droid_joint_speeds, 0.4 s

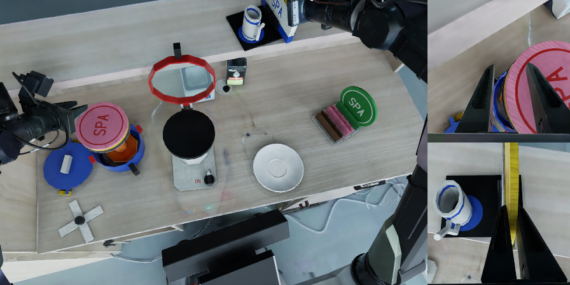R joints 4 104 -110 23 -3 -3, 537 -309 369, 84 5 -54, 6 -100 0, 6. L joints -4 123 -102 9 -34 22, 554 209 195, 54 -61 -58, -68 -72 13, 29. Camera 140 0 792, 34 -12 -93, -32 -95 0

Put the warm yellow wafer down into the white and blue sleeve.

[-0.01, -0.01, 0.01, 0.00, 0.01, 0.00, 0.96, -0.01, 0.00, 0.02, -0.02, 0.00, 0.00, 0.73]
